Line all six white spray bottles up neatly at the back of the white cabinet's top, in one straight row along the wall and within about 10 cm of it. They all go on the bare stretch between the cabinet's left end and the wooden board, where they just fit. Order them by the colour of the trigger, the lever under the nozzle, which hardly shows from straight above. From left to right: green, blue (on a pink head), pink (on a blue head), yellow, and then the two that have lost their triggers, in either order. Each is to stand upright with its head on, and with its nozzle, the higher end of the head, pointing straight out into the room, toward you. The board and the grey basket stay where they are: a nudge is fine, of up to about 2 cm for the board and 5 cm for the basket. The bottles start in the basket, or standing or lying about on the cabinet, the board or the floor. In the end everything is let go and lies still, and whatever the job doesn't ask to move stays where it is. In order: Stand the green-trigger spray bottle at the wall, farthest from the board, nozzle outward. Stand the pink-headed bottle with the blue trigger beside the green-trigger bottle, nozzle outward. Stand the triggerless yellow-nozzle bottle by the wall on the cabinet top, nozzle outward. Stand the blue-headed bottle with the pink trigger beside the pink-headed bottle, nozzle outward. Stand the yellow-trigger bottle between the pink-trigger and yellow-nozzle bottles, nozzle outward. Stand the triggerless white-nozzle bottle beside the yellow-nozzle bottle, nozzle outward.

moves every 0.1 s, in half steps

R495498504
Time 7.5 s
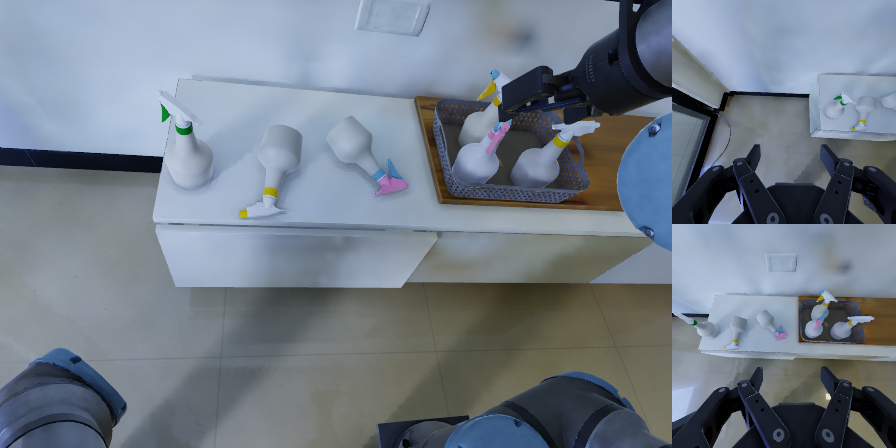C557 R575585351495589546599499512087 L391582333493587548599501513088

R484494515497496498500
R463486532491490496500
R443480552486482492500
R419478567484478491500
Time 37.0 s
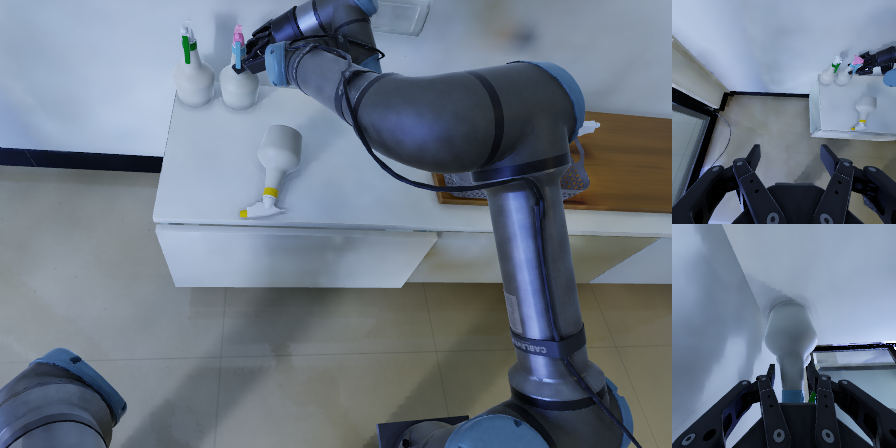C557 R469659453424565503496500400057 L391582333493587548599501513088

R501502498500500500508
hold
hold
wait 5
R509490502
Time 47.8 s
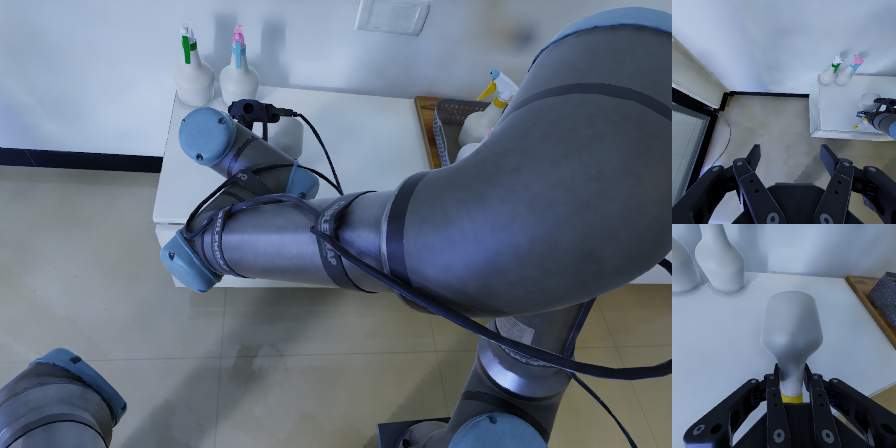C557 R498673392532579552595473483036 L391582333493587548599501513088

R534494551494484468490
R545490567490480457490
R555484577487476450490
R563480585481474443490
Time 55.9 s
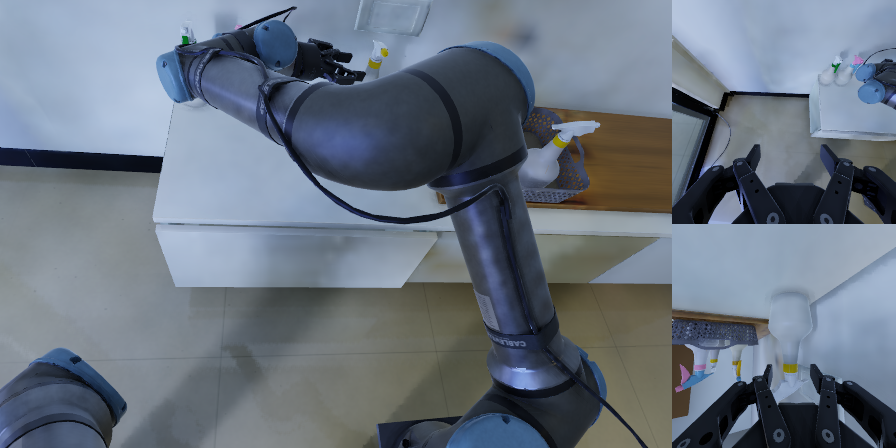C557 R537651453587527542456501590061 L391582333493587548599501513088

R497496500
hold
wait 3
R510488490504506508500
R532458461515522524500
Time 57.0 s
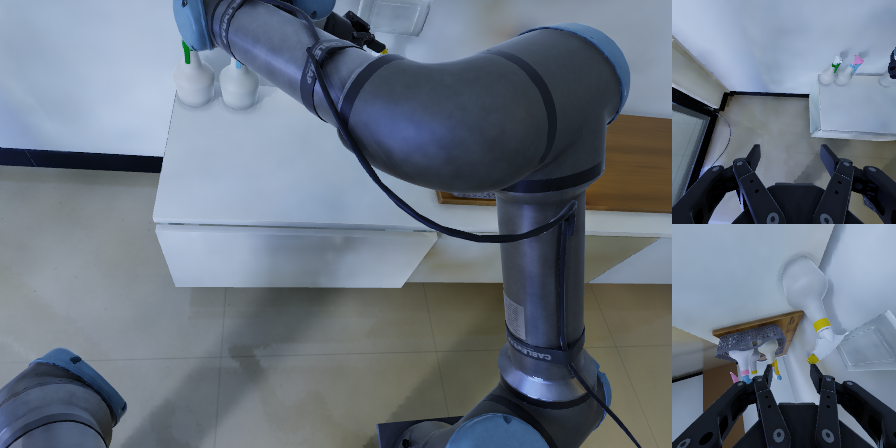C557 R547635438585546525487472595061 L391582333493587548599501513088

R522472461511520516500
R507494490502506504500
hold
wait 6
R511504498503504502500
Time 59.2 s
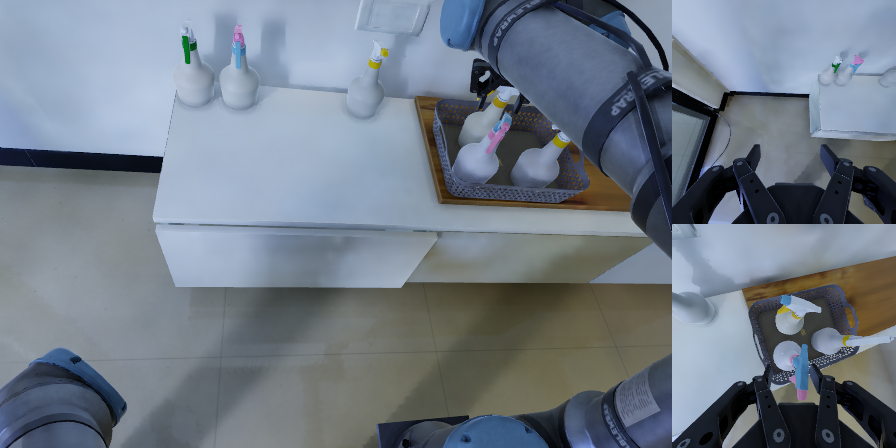C557 R601628407521596518595485471061 L391582333493587548599501513088

R539468469530544533500
R523478480520526520500
R509488492508510509500
R502496497
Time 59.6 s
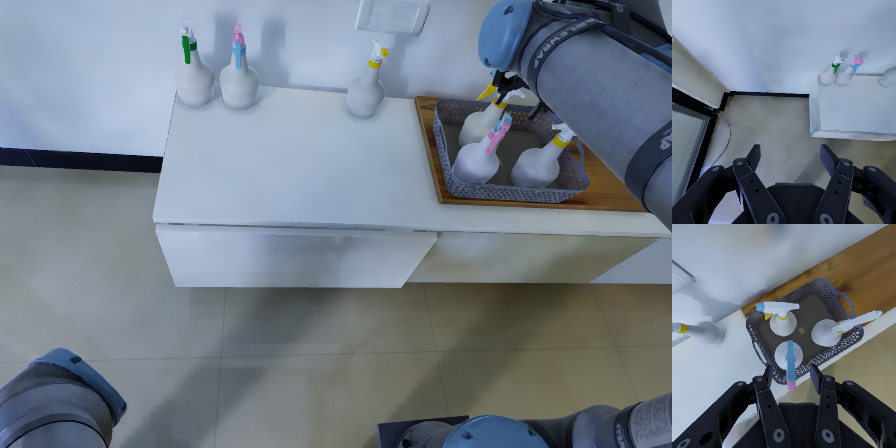C557 R605624403513596526590500456061 L391582333493587548599501513088

hold
hold
hold
hold
R500512500500502500487
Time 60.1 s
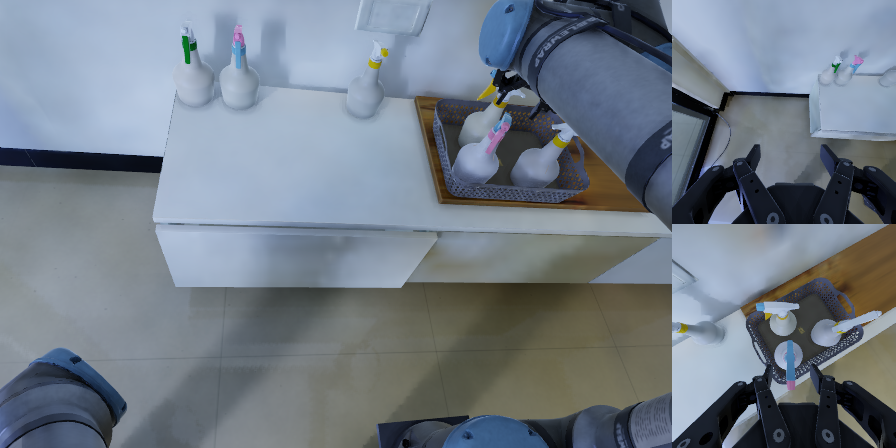C557 R605624403513596526590500456061 L391582333493587548599501513088

R502524501500502500487
R500534503500502500487
R500536503
R502536501500502500500
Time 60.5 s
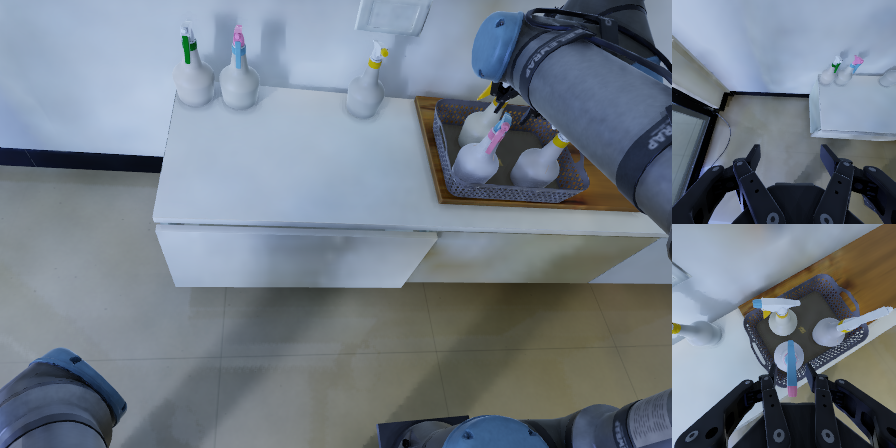C557 R605629404513596526589500455048 L391582333493587548599501513088

R502528501
R501518498
R501512498
R501510498500502500460
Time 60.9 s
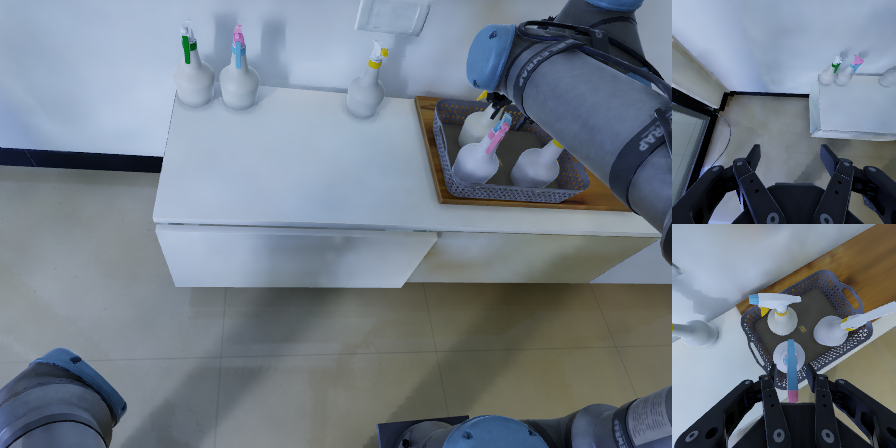C557 R605632404513596526589500454048 L391582333493587548599501513088

R500504500500502500460
R500502500500500500460
R500502500500500500467
R500502500500500500482
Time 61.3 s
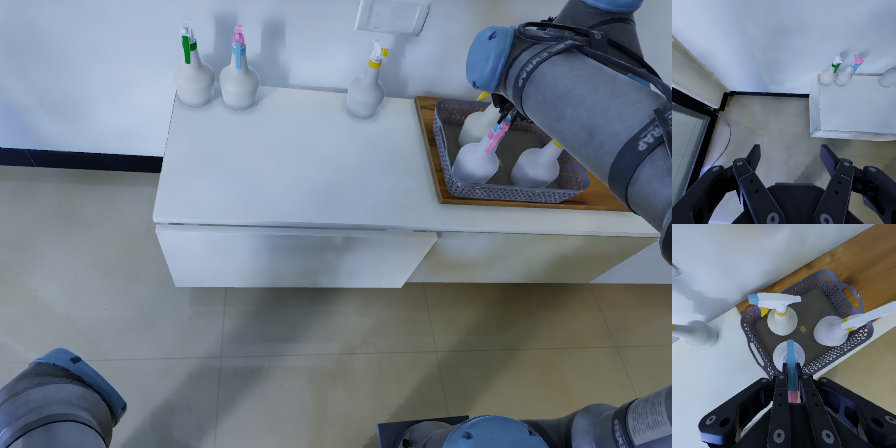C557 R605633404513596526589500454014 L391582333493587548599501513088

R500502500500500500486
R501502498498500499486
R500502500498500499486
hold
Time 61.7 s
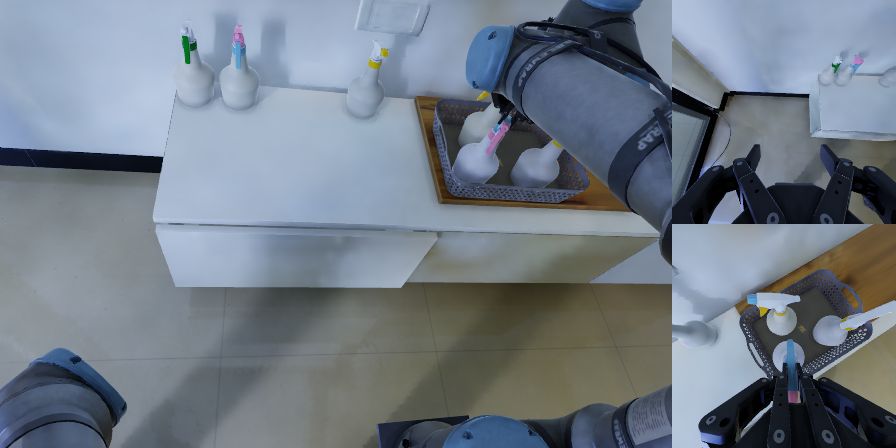C557 R606633404514596526589500454014 L391582333493587548599501513088

hold
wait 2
R498488499
R498476499
R500466500
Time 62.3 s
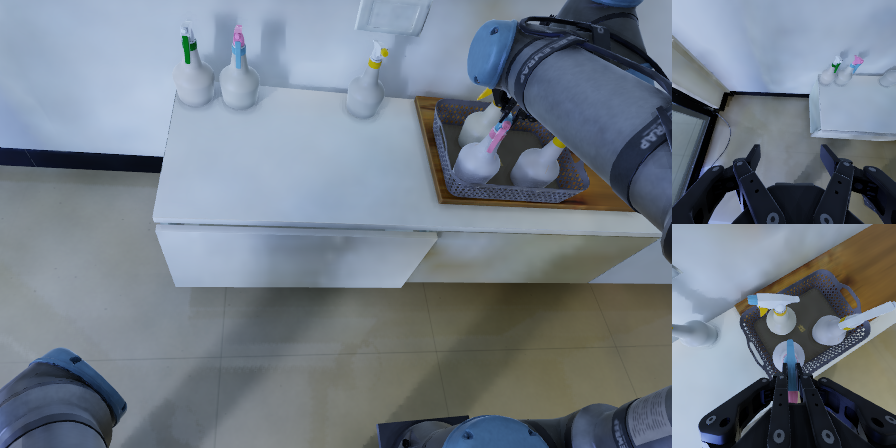C557 R606631403514596525589499454014 L391582333493587548599501513088

R499462502
R499462502
R499462502
R499462502
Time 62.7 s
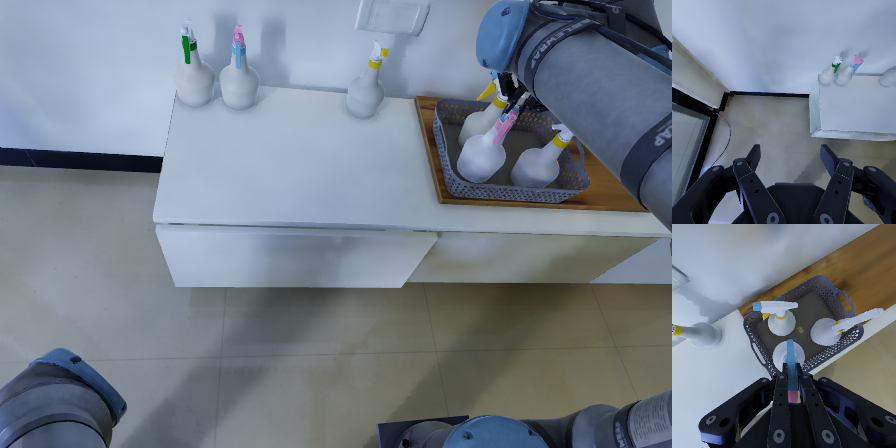C557 R606626404514596525589499454014 L391582333493587548599501513088

R499462502
R499462502
R499464502
R499462502
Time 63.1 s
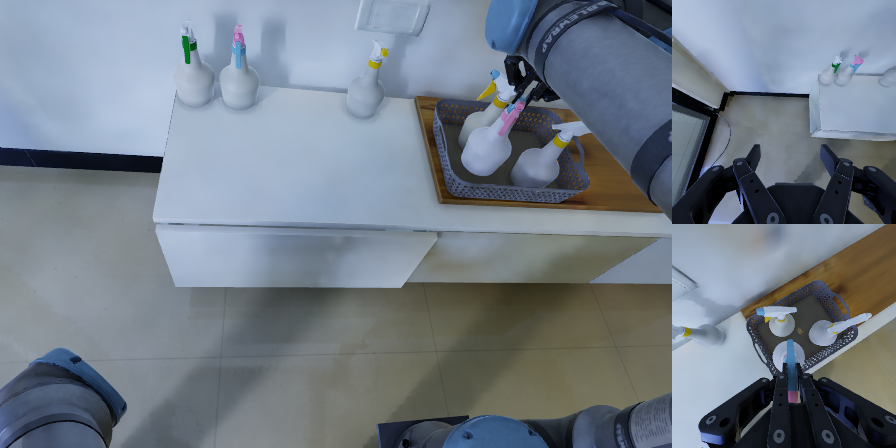C557 R606619404514596525589499454014 L391582333493587548599501513088

R499462502
R499474502
R500488500
R500496500
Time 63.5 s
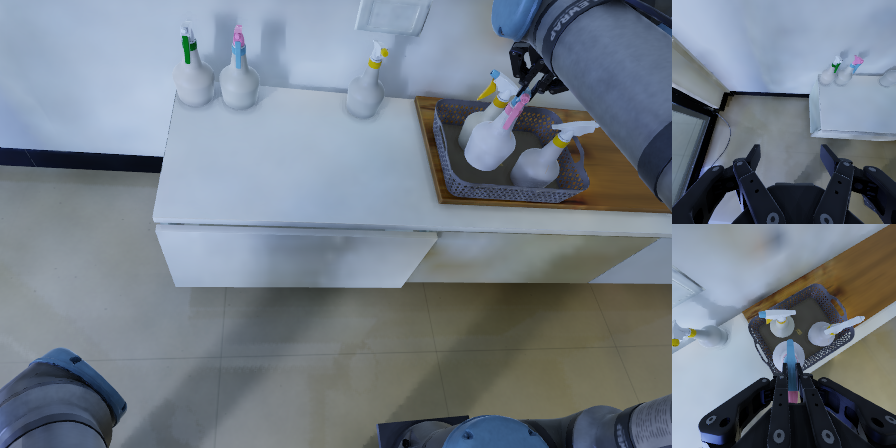C557 R606615404514596525589500454014 L391582333493587548599501513088

R500496500
R500496500
R500496500
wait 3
R429478527502482501490
R298440565502448504490
R314448557502452504490
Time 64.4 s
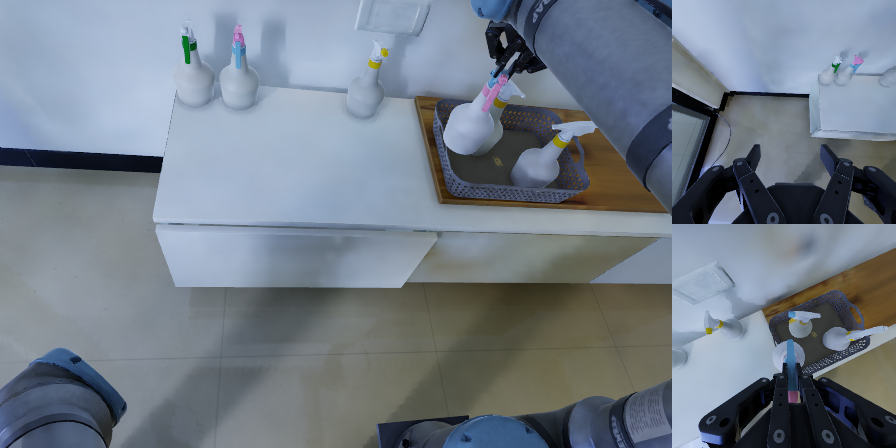C557 R593611408510595528594501465014 L391582333493587548599501513088

R330456539499458504490
R430486512499482502490
R444486511499486502490
R500504500
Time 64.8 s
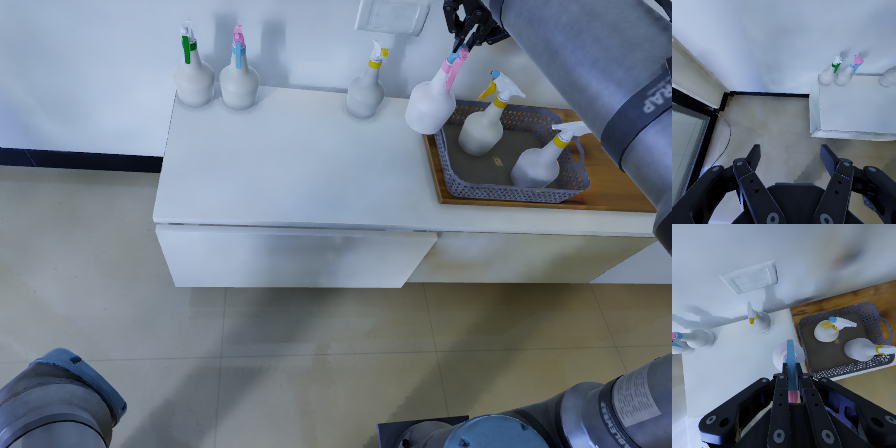C557 R571605414503596529599503483014 L391582333493587548599501513088

hold
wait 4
R472510521500498500490
R397534573501490498490
R293570631500478497490
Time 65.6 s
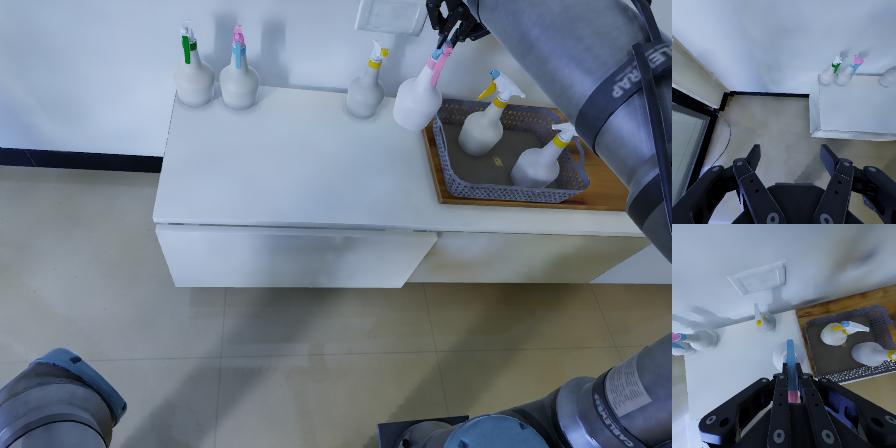C557 R560609422502596529599502486014 L391582333493587548599501513088

R333558602500482497490
R290582599500480497490
R248604590501478498490
R276594577501480498490
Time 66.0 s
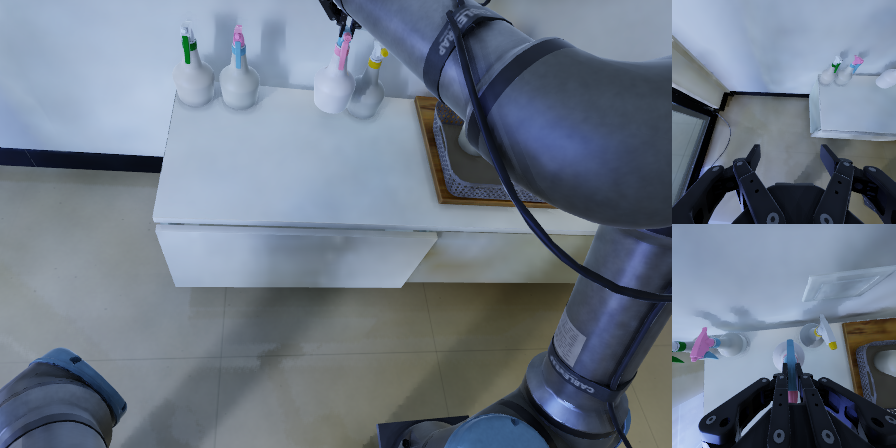C557 R519625441499596529600501500014 L391582333493587548599501513088

R317586542501484498490
R373560522501488498490
R392550516500490500490
R473512502
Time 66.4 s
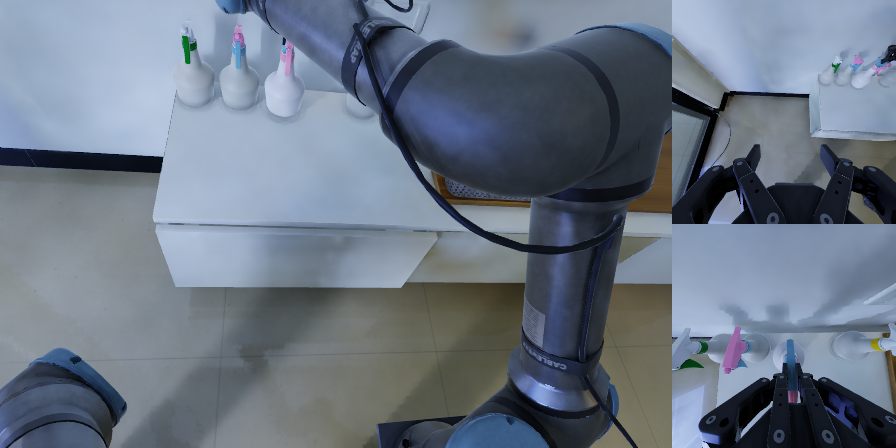C557 R497635445498596529600500507014 L391582333493587548599501513088

hold
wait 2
R499504512
R497508523
R497512530
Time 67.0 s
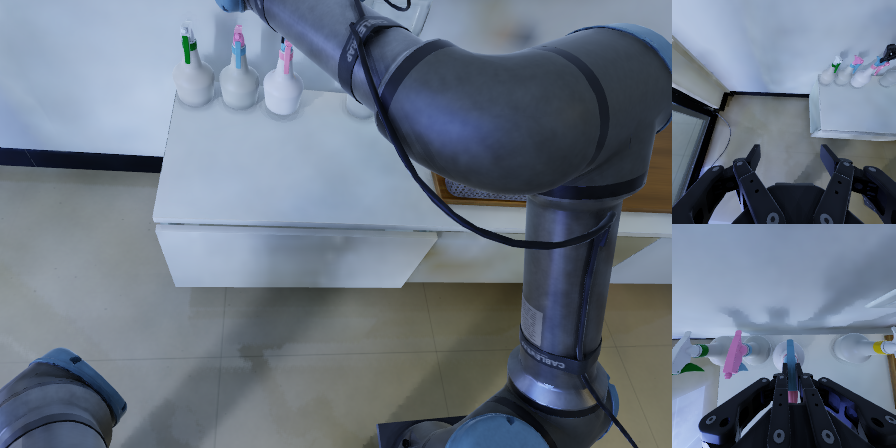C557 R496636448497595530600501507014 L391582333493587548599501513088

R500514530
R499512527
R502510521
R501508508
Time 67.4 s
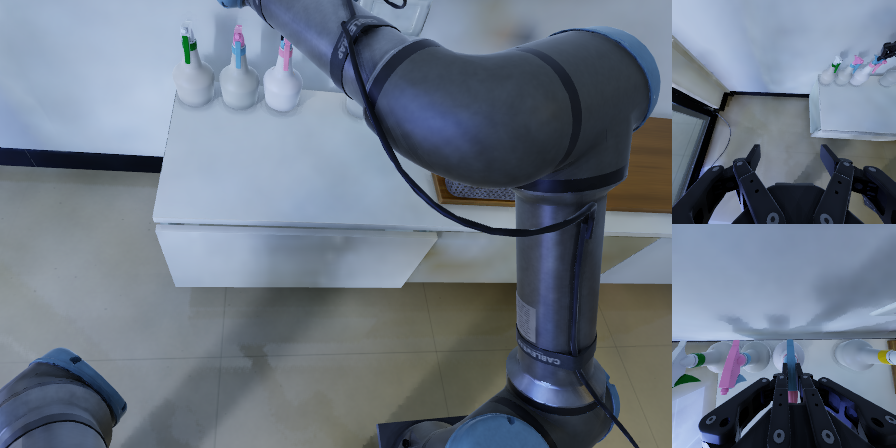C557 R496638452497596530600501507014 L391582333493587548599501513088

R503510502
R502510501
R502508501
R503506500498500499534
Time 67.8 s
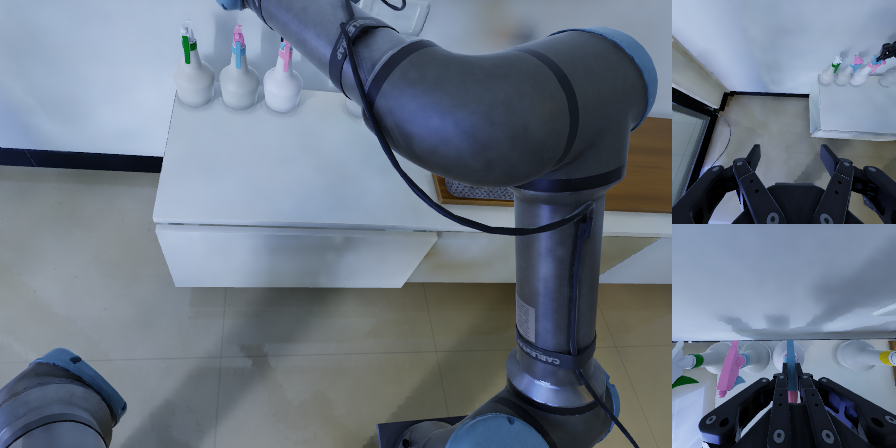C557 R496639452497595530600501507014 L391582333493587548599501513088

R501504498498500499534
R503504500498500499534
R502502501500500500525
R502502501500500500513
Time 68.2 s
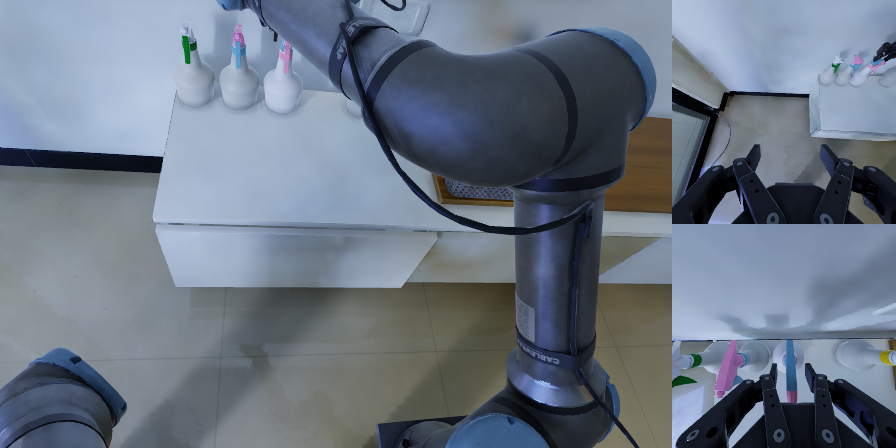C557 R496639452498596529600500507047 L391582333493587548599501513088

R500500500
hold
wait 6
R500488500
R500476500
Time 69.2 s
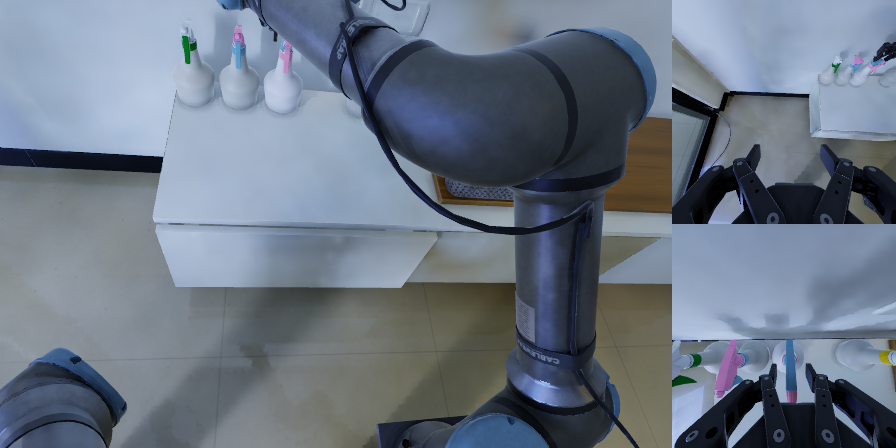C557 R497639452498596529600500507048 L391582333493587548599501513088

R499464502
R499460502
R499460502
R500462500
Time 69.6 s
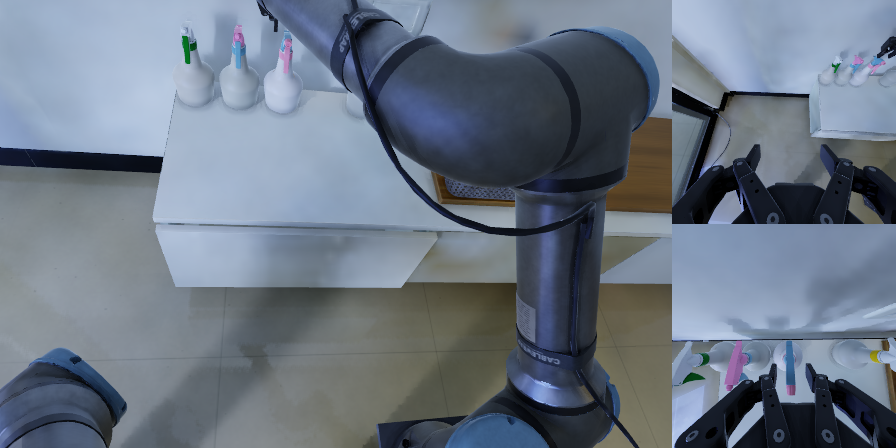C557 R496633452498596528600500507048 L391582333493587548599501513088

R500474500
R500484500
R499492502
R499492502
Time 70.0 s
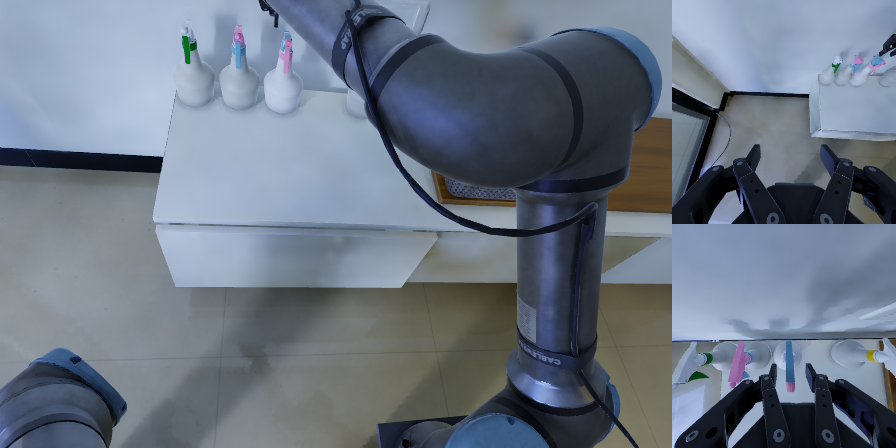C557 R496631452498596529600500507048 L391582333493587548599501513088

R499494502
R500496500
R500496500
hold
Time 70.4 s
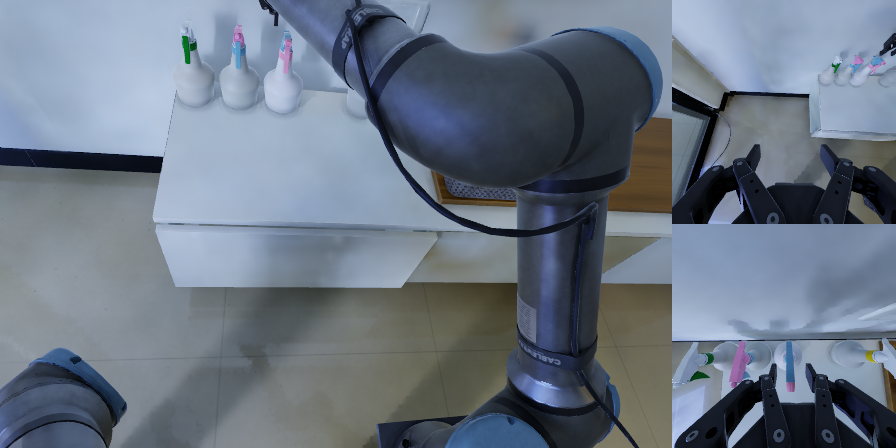C557 R496630452498596529600500507048 L391582333493587548599501513088

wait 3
R504500501500502500500
R523500503499510502500
R550498507498522503500
R580498510495534504500
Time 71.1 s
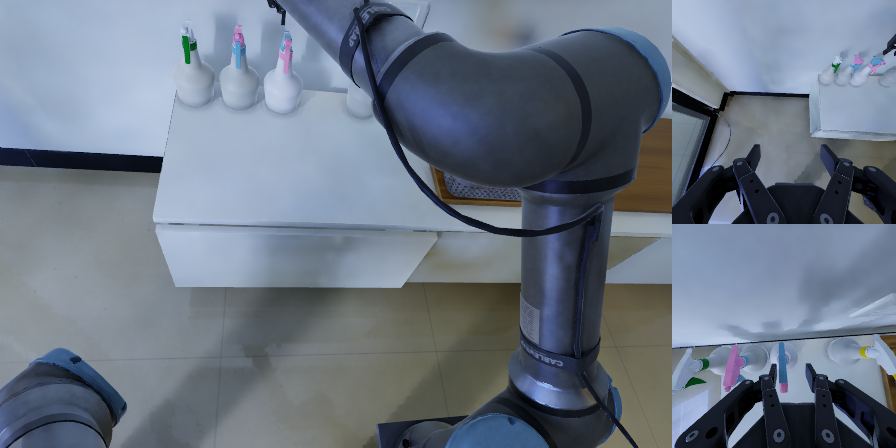C557 R502630453499596528600501498048 L391582333493587548599501513088

R603498510495544504500
R623496510494554505500
R641492506494562505500
R654494501492568507500
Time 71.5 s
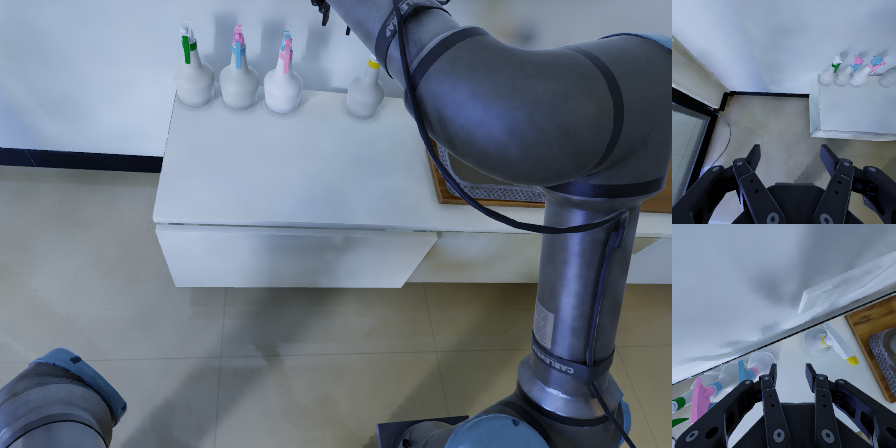C557 R525629454505597523593504464048 L391582333493587548599501513088

R664490496494574505500
R672492488494578505500
R677494481492580504500
R678490474494582505500
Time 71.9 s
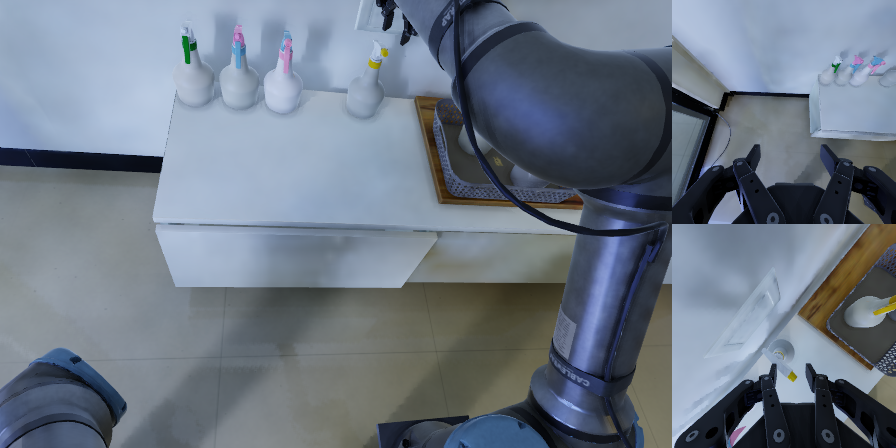C557 R552628453511598516570504428048 L391582333493587548599501513088

R674492466495582504500
R667488458496580502500
R658490454496578502500
R646490450496574502500
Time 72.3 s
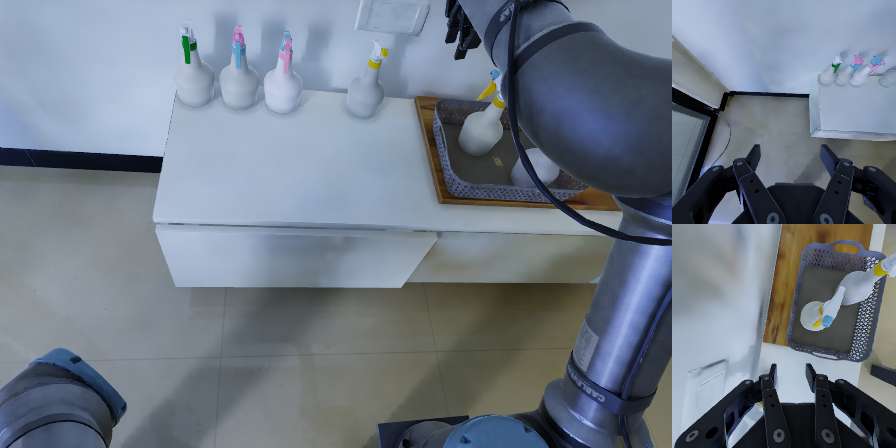C557 R586626444515599505519502402048 L391582333493587548599501513088

R633490450497568500500
R617492451496560499500
R599494455496552499500
R579494462498542499500
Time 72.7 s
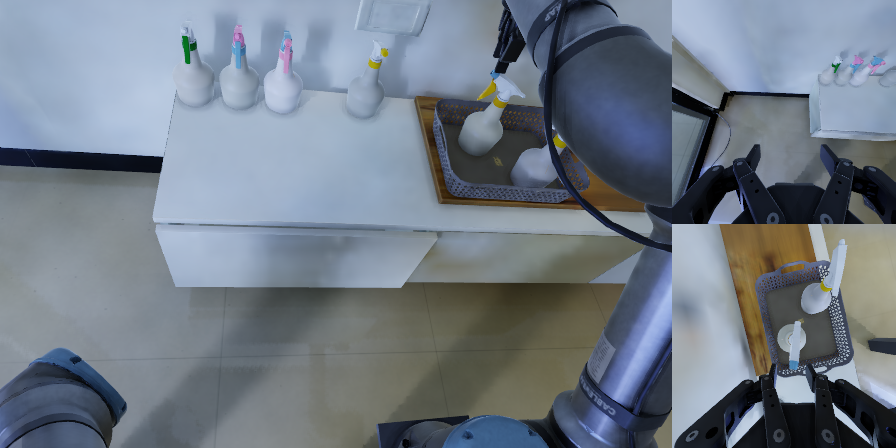C557 R607625436515599497482500402048 L391582333493587548599501513088

R557494471500532500500
R534496481500520500500
R516500492498508499500
R504498498
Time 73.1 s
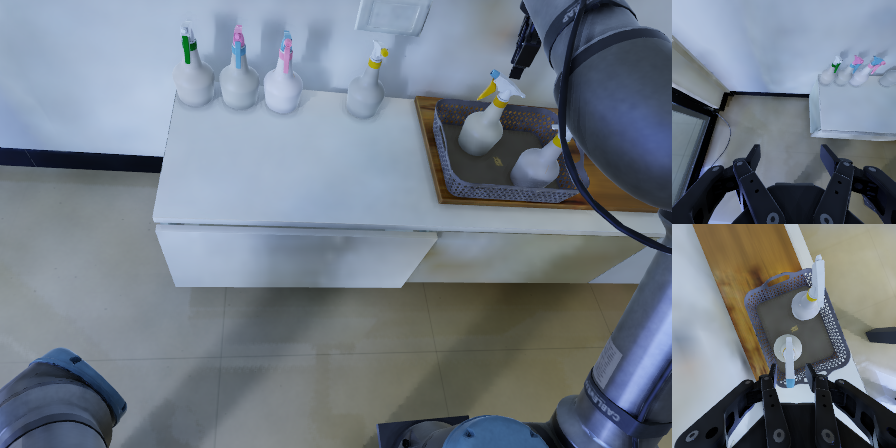C557 R613624433515599495470500405048 L391582333493587548599501513088

hold
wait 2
R499514502
R502524501
R502532501
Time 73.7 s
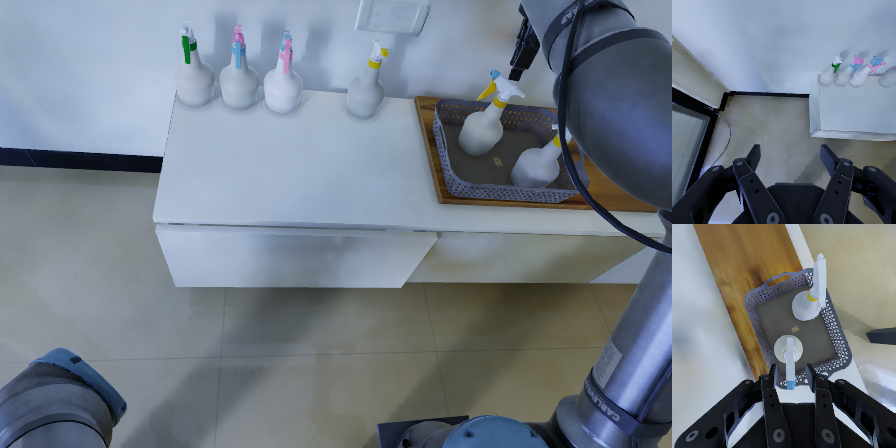C557 R613625433516599496470500404047 L391582333493587548599501513088

R503532500
R503530500
R503526500
R503524500
